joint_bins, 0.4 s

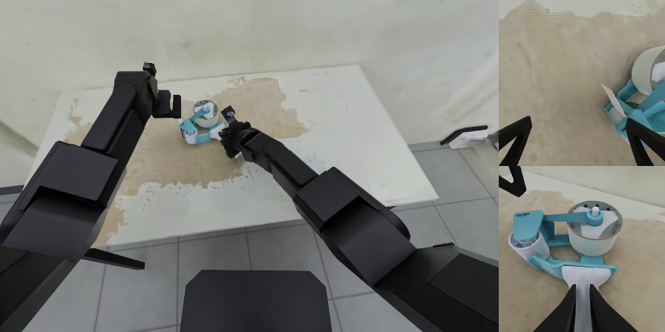R joints -30 -6 37 -46 -10 13 11, 651 114 51, 63 63 -45, 70 -71 -1, 13. L joints 34 -20 -22 67 23 16 -75, 670 295 109, 34 9 -94, 10 -99 -6, 98. Torso joints 40. Base. Camera 218 26 604, 50 1 -87, 1 -100 0

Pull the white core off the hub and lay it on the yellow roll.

128 127 128 129 128 128 127 35 160 163 105 83 122 114 133 255 128 128 128 128
